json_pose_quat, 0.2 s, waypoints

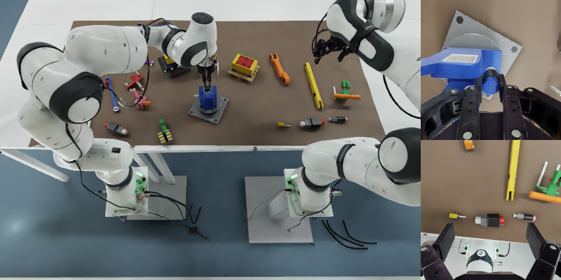R 368 -422 271, 1 1 -100, 12 -99 -1, 88. L 369 41 122, 1 -1 -100, 99 10 1, 24. Camera -294 6 982, 42 2 -91, 1 -100 -2
{"right": {"position": [0.368, -0.422, 0.271], "rotation": [0.003, -0.998, -0.060, -0.003], "gripper": 0.088}, "left": {"position": [0.369, 0.041, 0.122], "rotation": [0.010, 0.670, 0.742, -0.001], "gripper": 0.024}}

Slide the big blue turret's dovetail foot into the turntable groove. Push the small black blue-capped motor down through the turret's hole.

{"right": {"gripper": 0.089}, "left": {"position": [0.370, 0.039, 0.122], "rotation": [0.010, 0.672, 0.741, -0.003], "gripper": 0.000}}
